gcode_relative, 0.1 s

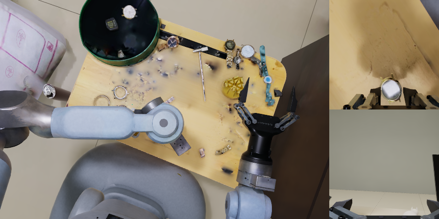R 475 -188 350, 98 19 3, 19 -98 1, 103. L 292 6 45, 0 0 -100, -83 56 0, 32. Camera 293 9 1056, 4 1 -100, 37 -93 1

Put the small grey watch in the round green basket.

T2 G91 G1 X6.2 Y7.4 Z3.1 A-0.1 B0.3 C1.1 S18.0
